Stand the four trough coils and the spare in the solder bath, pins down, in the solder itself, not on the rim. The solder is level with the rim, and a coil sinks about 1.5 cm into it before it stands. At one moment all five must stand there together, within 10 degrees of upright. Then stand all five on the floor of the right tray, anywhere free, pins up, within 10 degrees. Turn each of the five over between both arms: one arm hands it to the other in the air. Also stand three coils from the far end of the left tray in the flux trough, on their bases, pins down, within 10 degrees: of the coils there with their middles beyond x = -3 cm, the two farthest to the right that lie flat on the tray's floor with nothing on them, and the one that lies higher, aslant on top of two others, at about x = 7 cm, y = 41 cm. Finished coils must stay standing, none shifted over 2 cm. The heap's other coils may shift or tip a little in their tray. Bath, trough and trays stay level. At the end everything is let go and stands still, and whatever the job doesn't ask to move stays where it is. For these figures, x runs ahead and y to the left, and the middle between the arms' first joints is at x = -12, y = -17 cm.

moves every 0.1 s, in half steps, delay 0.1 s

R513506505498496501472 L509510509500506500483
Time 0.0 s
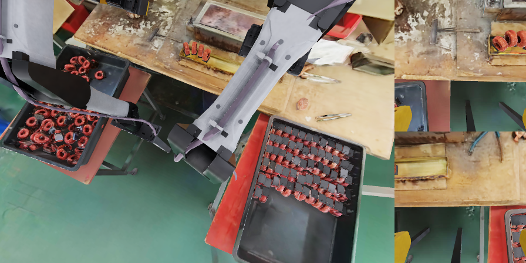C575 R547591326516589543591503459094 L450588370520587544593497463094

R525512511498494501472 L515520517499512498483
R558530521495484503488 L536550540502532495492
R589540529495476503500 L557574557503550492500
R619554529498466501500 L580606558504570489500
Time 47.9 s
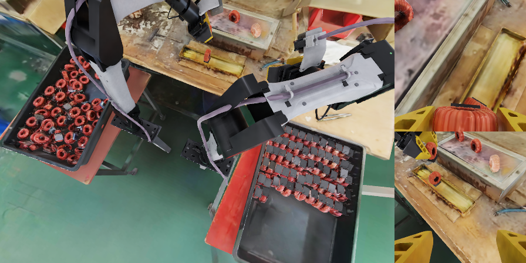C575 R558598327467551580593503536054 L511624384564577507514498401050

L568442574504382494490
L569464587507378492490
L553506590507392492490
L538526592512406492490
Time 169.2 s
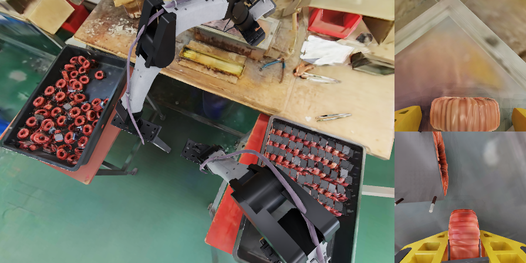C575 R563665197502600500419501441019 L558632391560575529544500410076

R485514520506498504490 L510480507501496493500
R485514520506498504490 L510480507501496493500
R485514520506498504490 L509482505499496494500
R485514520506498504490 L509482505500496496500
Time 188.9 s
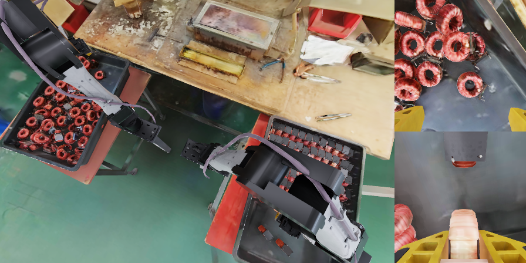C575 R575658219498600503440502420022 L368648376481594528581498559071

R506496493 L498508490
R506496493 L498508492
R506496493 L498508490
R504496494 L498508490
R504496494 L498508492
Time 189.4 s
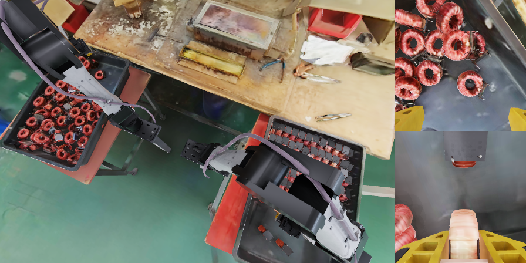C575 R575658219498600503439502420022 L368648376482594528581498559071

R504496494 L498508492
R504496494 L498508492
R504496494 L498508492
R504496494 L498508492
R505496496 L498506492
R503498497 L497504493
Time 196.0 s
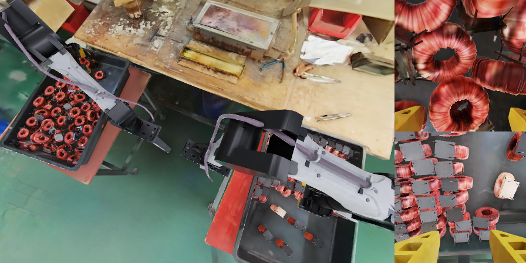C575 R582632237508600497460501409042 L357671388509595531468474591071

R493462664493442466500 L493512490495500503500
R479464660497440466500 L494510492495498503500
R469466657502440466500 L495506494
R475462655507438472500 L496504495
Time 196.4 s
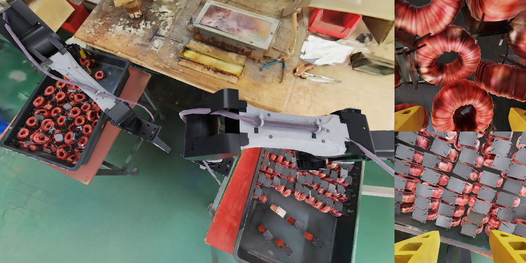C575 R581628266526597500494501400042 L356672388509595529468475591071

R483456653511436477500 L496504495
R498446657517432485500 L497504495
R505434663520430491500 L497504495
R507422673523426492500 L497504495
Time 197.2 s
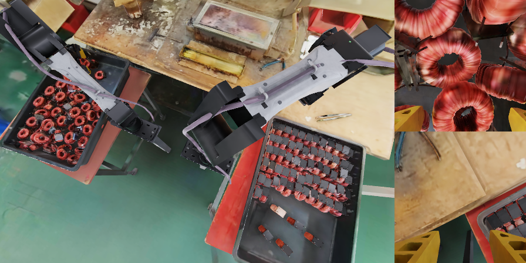C575 R578615317525591533562511422042 L356672388508595529468475591071

R432436673527424501500 L498502496
R416440665527424501500 L498502496
R407442660528426503500 L498502496
R391446650526426503500 L498502496
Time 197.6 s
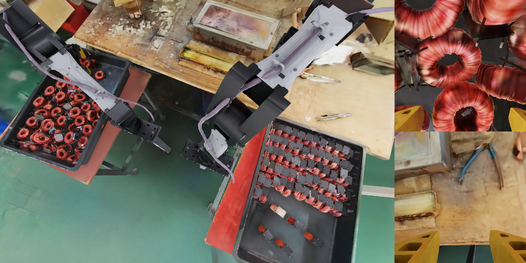C575 R568608347505587549588520457042 L356672388508595529468475591071

R379446644527426505500
R368450634527426505500
R359452625529428506500
R348456610528428509500
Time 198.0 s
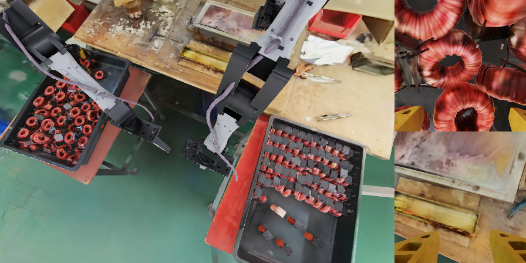C575 R551604370483582555597525493042 L356672388507596528468475592071

R340458601529430511500
R331460587527430512500
R326462576527430512500
R326466561526434514500
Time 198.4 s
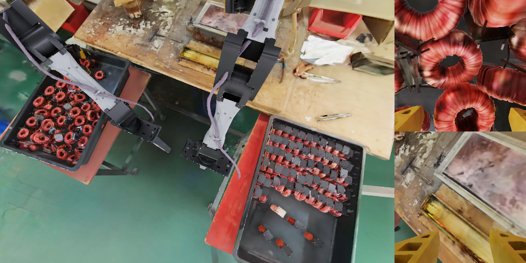C575 R530601384463576553593528524042 L356672387507596528468475592071

R327472550526436514500
R341480537524446513500
R355484530522456514500
R385490527519468513500
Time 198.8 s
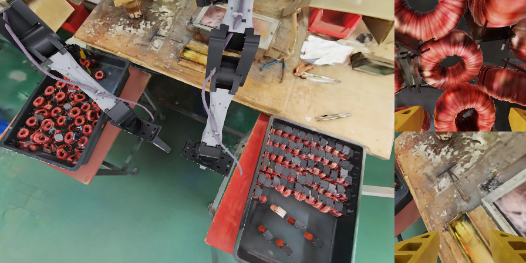C575 R501601394442569544577530556042 L356672387507596528468475592071

R408496521514478511500
R435502512507486510500
R452510505500492509500
R477518506498496505500
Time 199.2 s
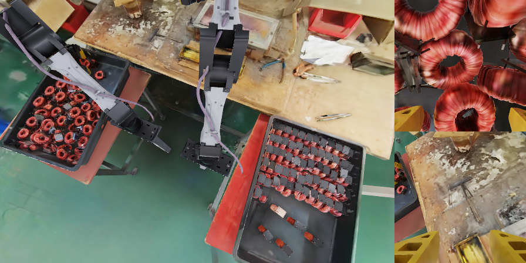C575 R489601398436564543571526565042 L356672387507596528468475592071

R495526509495500503500
R497520508
R497514508
R494506505
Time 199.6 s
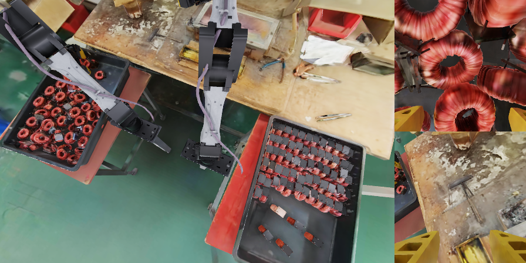C575 R488604399436564542571528565042 L356672387507596528468475592071

R493500503
R493498503
R493500503
R493498503
R493500503
R493500503
R495500503
R493500503
R493500503
R493500503
R493500503 L500500500500500500483
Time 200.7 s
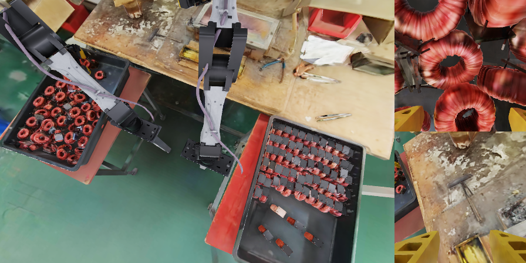C575 R488605399436565542571529564042 L356672387507596528468475592071

R493500503 L500500500500502500483
R493498503 L500500500500500500491
R495498503
R495498503
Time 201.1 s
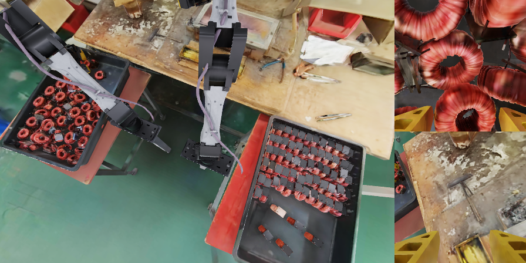C575 R488605399436565542571529564042 L356672387507596528468476592055

R495494503
R494494501 L499502503
R496494500 L499506503
R496494500 L500512504
R496494500 L499514507
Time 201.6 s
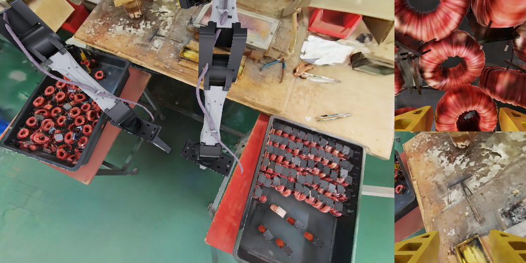C575 R488605400436565542571529564042 L356673387508596528468476592055

R496494500 L498508505
R496494500 L500502504
R496494500 L500498504
R496494500 L500498504
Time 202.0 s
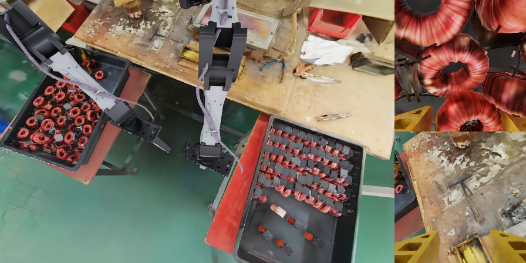C575 R488605400436565542571529564042 L356674387508596528467476592055

R496494500 L500498504
R496496502 L500498504
R498496501 L500496504
L500496504
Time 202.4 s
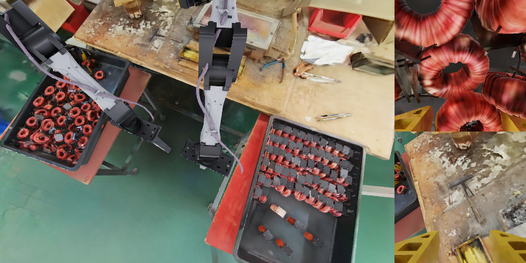C575 R488605400436564541571529564042 L356675387508596528467476592055

L500496504
L500496504
L500496504
L499496503
L499496503
L498496501
L498496501
L499496503
L498496501
L498496501501502502460
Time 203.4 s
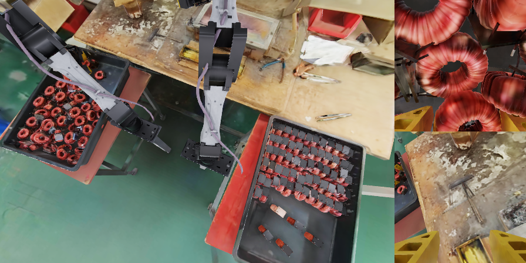C575 R488605400435564541570529565042 L356675388508596528468476592055

L498496501501502502460
L500496500500502500460
L500496500500500500460
L500496500500500500460
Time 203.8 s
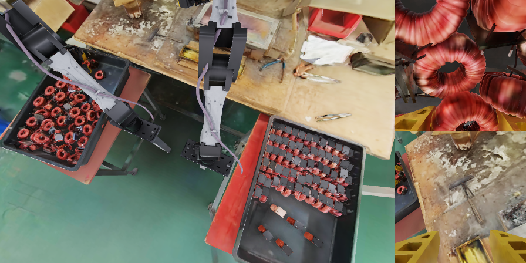C575 R488605400435564542570529565042 L356675388507596528468476591048

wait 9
L498496501
L498496501
L496496502
L496496502
L496492502
L497486499
L495464494
L493444490
L487406491
L483368497507502506490
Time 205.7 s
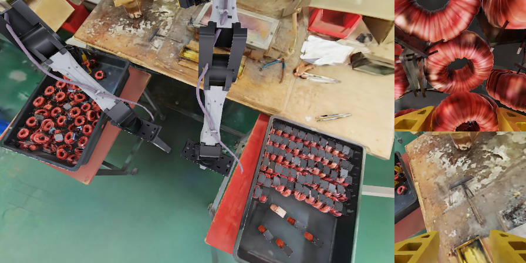C575 R488605400435564542570529565042 L358673385510597524467481592048

L466328512515502513490
L457302518518502516490
L476308520521512517490
L496326524524522518490
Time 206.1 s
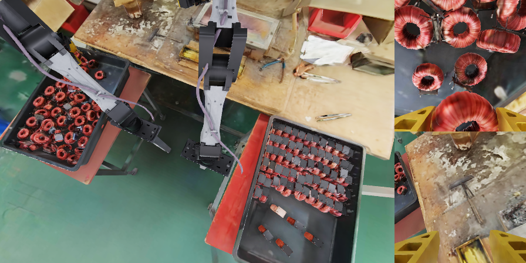C575 R488605400435564542570529565042 L357652385512597522467483593048

L533364538531546519490
L558392554539566522490
L594416569544588524490
L619434571547602525490
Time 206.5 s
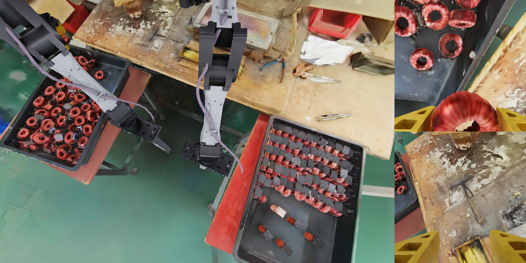C575 R488605400435564542570529565042 L360635387509596528483474595048

L629448564550610527490
L631452554553612528490
L635452543556612529490
L636448536558610530490
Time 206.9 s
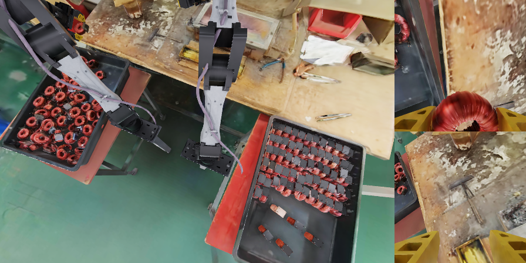C575 R488605400435564542570529565042 L379630397516590541535456583048

L640448526561610531490
L641448518563610532490
L642450507566608533490
L641452501569606534490
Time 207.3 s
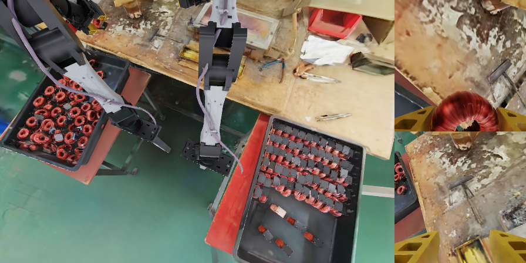C575 R488605400435564542570529565042 L403626401530580552580450532048

L641454494572604533490
L638456493574604532490
L635458501578602530490
L633460511580602529490
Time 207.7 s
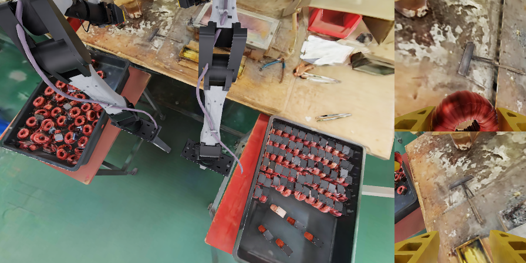C575 R488605400435564542570529565042 L423624401545570556590465473048

L634462522581600527490
L632462527583598523490
L635470525584594520490
L635484521581592518490
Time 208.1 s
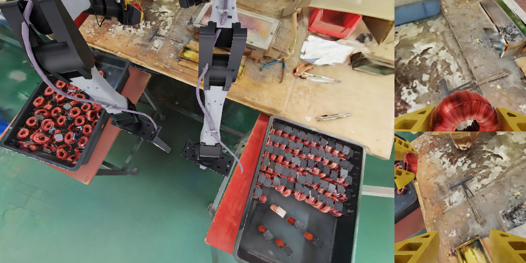C575 R488605400435564542570529565042 L443619407562556555567500425048

L638486507582590515490
L639486500586590513490
L628480491584582510490
L616478484578576506490
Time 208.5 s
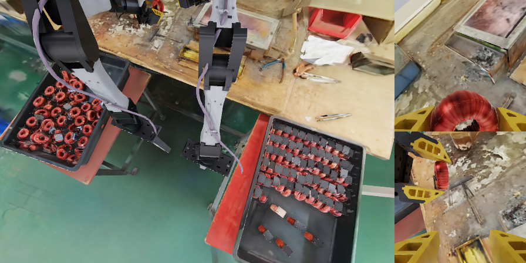C575 R488605400435564542570529565042 L464620410579544544527539412048

L584476487562558500490
L562472491549544497490
L534468497535528495490
L520468500523520494490
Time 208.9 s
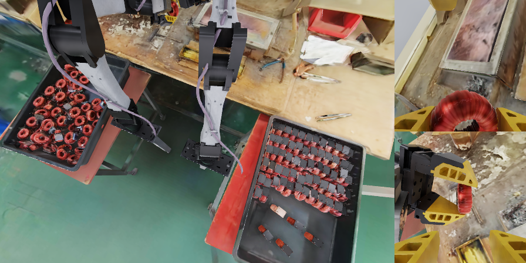C575 R488605400435564542570529565042 L477621409587537532503562421048

L512472501516514492490
L510474502512512492490
L507476501510510493490
L507478501510510493490
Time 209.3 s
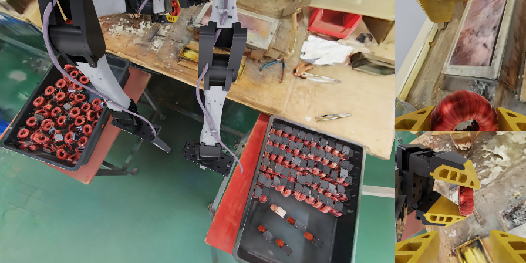C575 R488605400435564542570529565042 L478620409588536531500565424048

L507478501507510492490
L507478501507510492490
L507478501507510492490
L506478499507510492490
L504478500507510492490
L505478502507510492490
L505478502507510492490
L505478502507508492490
L505478502507508492490
L505478502507508492490
L504478500508508494490
L504480500507508492490
L504480500507508492490
L504480500506508493490
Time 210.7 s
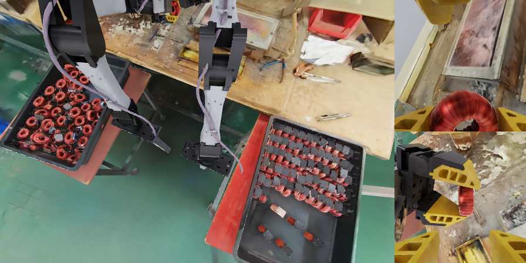C575 R488605400435564542570529565042 L478620409588536531500566425048

L504480500506508493490
L504480500506508493490
L504480500506508493490
L504480500506508493490
L504480500506508493490
R496512506498498501512 L503490501503504497490
R492522512495494504512 L499500503500498500490
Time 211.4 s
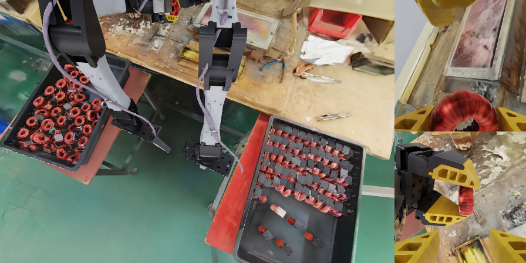C575 R488605400435564542570529565046 L478619409589535531500566425048

R482536519494492505506 L499504503
R471546518494492505500 L499504503
R455548521497494503500 L499504503
R443546524500494504500 L499504503
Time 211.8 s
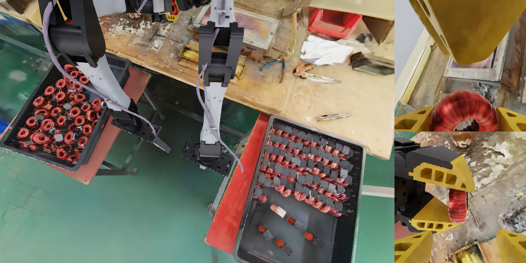C575 R486610404434564540569530566054 L478619409589535531500567425048

R450548512493498503500
R465556505486500502500 L498504501
R486548502487502501500
R496536502491504500500
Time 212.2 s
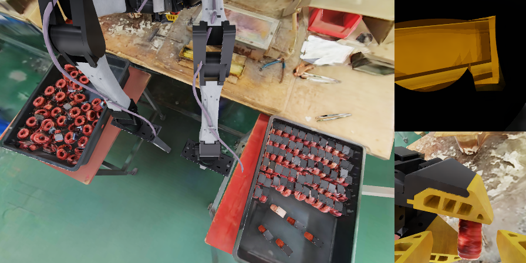C575 R478614407432562539566530569054 L478619409589535531500567426048

R499528498491504500500
R500526496491502500500
R497522495493502499500
R497522495493500499500
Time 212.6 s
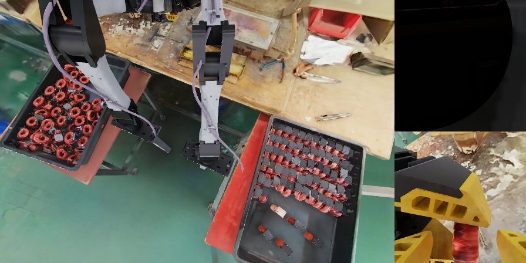C575 R477615408432562539567531568054 L478619409588535531500567426048

R497524495493500499500
R497522495493500499500
R500522496493500499500 L501504497
R500522496493500499500 L501504497
R500520496493500499500 L501504497
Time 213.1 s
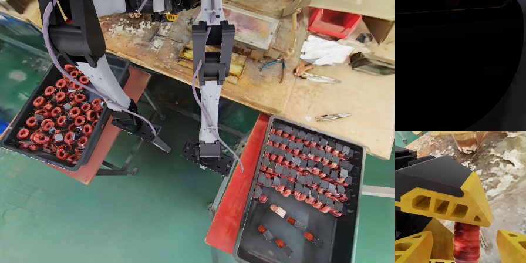C575 R477615408432562539567531568054 L478619409588535532501567426048

R499518494493502499500
R500514496
R499514494
R499514494
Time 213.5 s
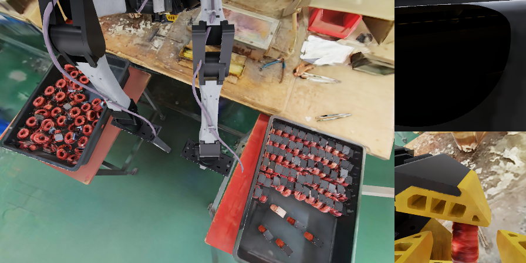C575 R477616408432562539567531567054 L478619409588535532501566425048

R499514494
R499514494
R499514494
R499514494
R499514494
R500512496
R500510496
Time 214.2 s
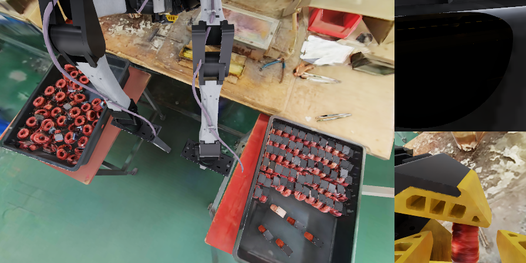C575 R477617408432563538567532567054 L478620409588535532500566425048

R500510496
R500510496
R500510496
R500510496
R500510496
R500508496
R500508496
R500508496
R500508496
R500508496
R500506496
R500506496
R498504496
R499502498
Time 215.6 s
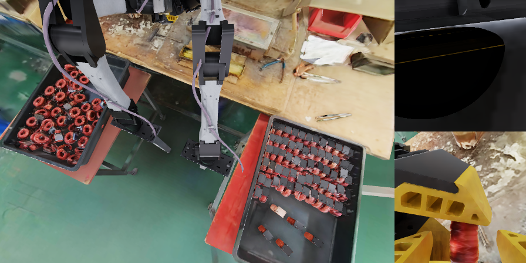C575 R477618408432563538567532566054 L478620409588535532500566425048

R499502498
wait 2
R501500497500500500460
R501502497500500500460
R501500497500500500468
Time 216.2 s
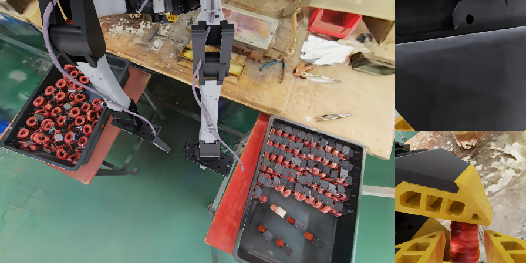C575 R477618408433563538568532566026 L478620409588535532500566425048

R500496496500498500482
R501496497500500500483 L500496500
R501496497500500500483 L500496500
R500496496 L500496500
R501496497 L500496500
R501496497 L500496500
R501496497 L500496500
R501496497 L500496500
R501496497 L500496500
R501496497 L500496500
R501496497 L502496499
R501496497 L502496499
R501496497 L500496500
R501496497 L502496499
R501496497 L502496499
R501496497 L500496500
R501496497 L500496500
R501496497 L500496500500502500522
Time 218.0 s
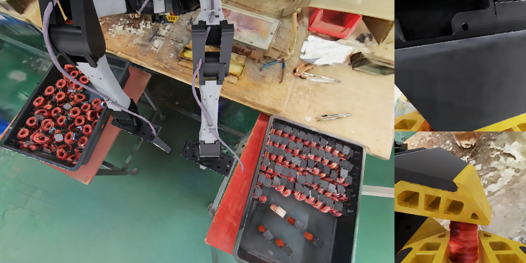C575 R477618408433564538568532566018 L478620409588535532501566425048

R499496498 L502496499500502500522
R499494498 L500494500502502499518
R500492500 L499496503
R502490499 L487494501
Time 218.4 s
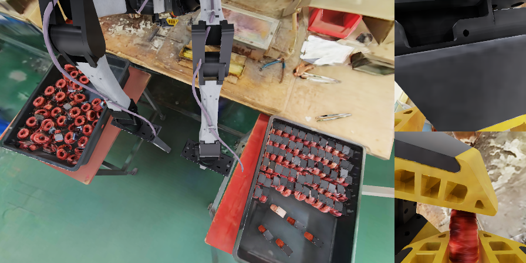C575 R477619407433564537568533566018 L479620408589535531500566425069

R505486496 L478490499
R521474488 L457484493501498502500
R535462481506498499490 L437472492503496503500
R557460467512490483490 L421466495497484503500
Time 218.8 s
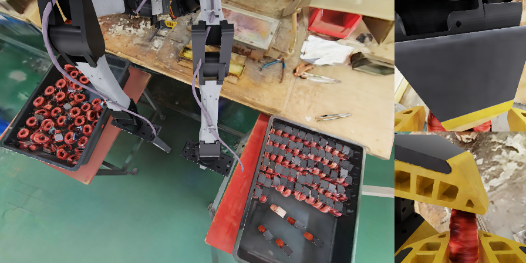C575 R477619406433565536568534565018 L477621406589536528499562422069

R581456456520484471490 L415462498491478504500
R601464442530468446490 L408480501469460505500
R610474433537452428490 L400500509454444506500
R606498424531438424490 L391518508437428507500
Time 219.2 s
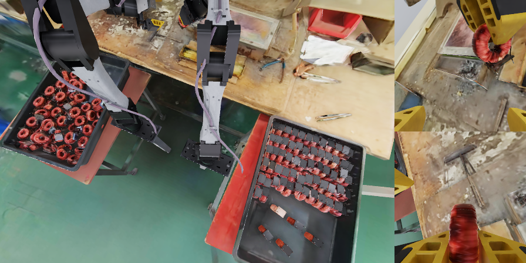C575 R488622396442577527567526570018 L462619404585541534510551415069

R599524423518432425490 L384532503426416506500
R583552442506444442490 L378540495422406503500
R567568460499456456490 L374544486421400501500
R549564477498472472490 L372550471420396499500
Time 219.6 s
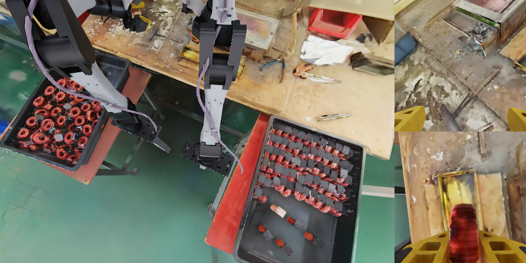C575 R500630384462592513547507588018 L447621403569555547543520412069

R535558490501484484490 L371554460421394497500
R526540499503492492490 L371554450425390495500
R521526497502496495490 L372550443429388495500
R515504504506498499490 L374548437435384497500
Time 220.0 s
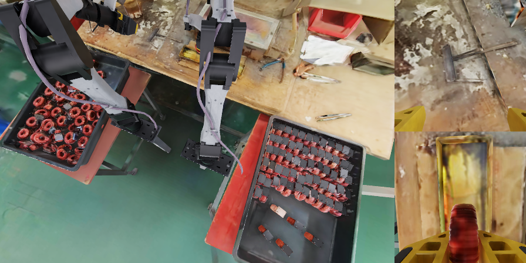C575 R504640381469595507540506592018 L432626399549571550577492436069

R511496506507498501490 L375548435437382498500
R510490507507500501490 L372552438440380499500
R510488507507500501490 L368556444444378502500
R510488507507500501490 L366562450449376504500
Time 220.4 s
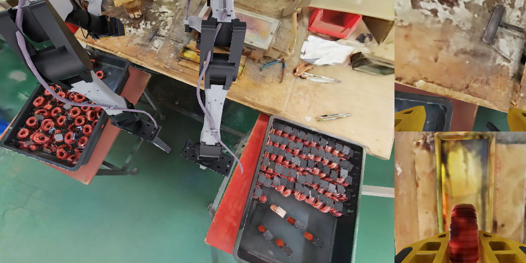C575 R504641381469595507539506592018 L413632390523586545597475498069

R510488507507500501490 L363566456452374505500
R510488507507500501490 L361566452455372508500
R510488507507500501490 L359558448458370513500
R510488507507500501490 L366552445465376519500
